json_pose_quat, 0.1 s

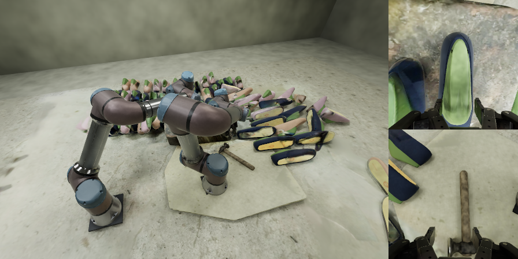R 232 -498 63, -36 -22 -91, -51 86 0, 63. L 553 -267 102, 26 -1 -97, 10 99 2, 56. Camera -480 -52 890, 70 -19 -69, -26 -97 0
{"right": {"position": [0.232, -0.498, 0.063], "rotation": [0.208, 0.260, -0.941, 0.060], "gripper": 0.063}, "left": {"position": [0.553, -0.267, 0.102], "rotation": [0.129, 0.052, 0.990, 0.002], "gripper": 0.056}}

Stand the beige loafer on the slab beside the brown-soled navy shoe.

{"right": {"rotation": [0.209, 0.261, -0.941, 0.060], "gripper": 0.064}, "left": {"position": [0.553, -0.255, 0.151], "rotation": [0.120, 0.058, 0.991, 0.003], "gripper": 0.050}}
